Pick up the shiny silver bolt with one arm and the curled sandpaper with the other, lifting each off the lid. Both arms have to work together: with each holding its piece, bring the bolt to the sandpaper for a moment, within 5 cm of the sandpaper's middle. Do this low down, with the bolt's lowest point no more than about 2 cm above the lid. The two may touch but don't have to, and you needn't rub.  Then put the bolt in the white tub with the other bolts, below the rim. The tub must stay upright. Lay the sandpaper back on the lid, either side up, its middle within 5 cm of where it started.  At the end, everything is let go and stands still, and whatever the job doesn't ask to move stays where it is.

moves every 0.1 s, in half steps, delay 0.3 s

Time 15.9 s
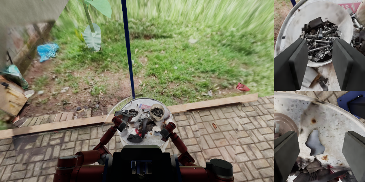C549 R550800372493599512452508413053e580763311 L464782421530575560590500456029e412758325

hold
hold
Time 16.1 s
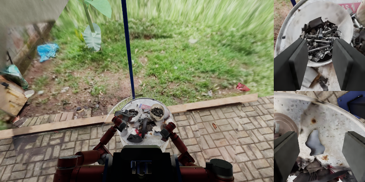C549 R550800372493599512452508413053e580763311 L464782421530575560590500456029e412758325

hold
hold
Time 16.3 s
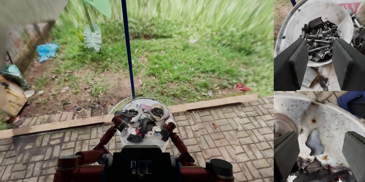C549 R550800372493599512452508413053e580763311 L464782421530575560590500456029e412758325

hold
hold
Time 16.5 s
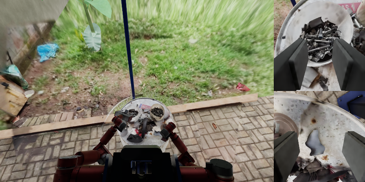C549 R550800372493599512452508413053e580763311 L464782421530575560590500456029e412758325

done
